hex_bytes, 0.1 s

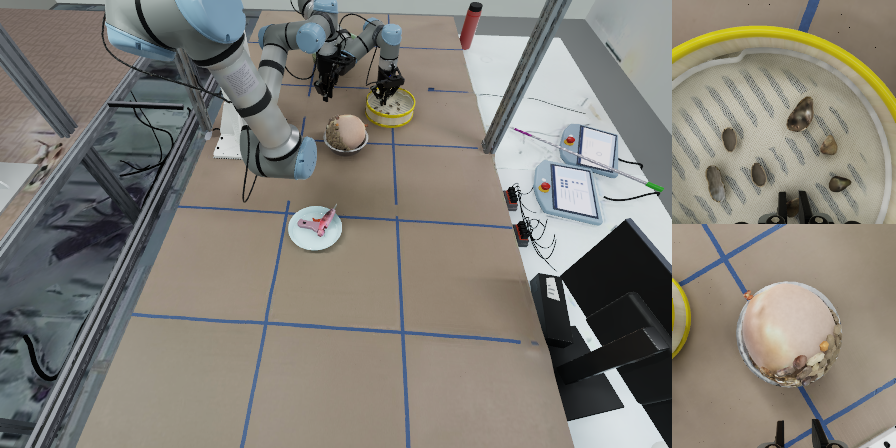R -32 784 1151, 0 100 0, -56 0 -83, 27. L 214 951 1355, 0 100 0, -96 0 -28, 14. Camera 995, 0 82 58, 100 0 0

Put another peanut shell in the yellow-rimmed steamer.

800800800800800800AF47FB8017B8800800800FFB
